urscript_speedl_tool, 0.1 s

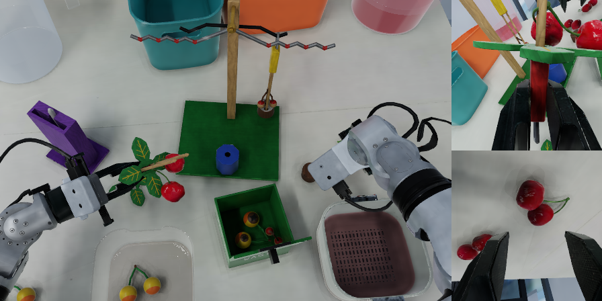R 229 610 304, 22 92 33, -53 -17 83, 47. L -129 544 244, 85 13 51, 39 49 -78, 12. Camera 682, 0 89 45, 100 0 0

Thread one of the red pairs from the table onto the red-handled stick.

speedl(in_tool([-0.003, -0.002, 0.005, -0.45, -0.08, 0.60]), a=5) # right
rq_move(108) # right
speedl(in_tool([0.000, 0.000, 0.000, 0.00, 0.00, 0.00]), a=5) # left
rq_move(255) # left
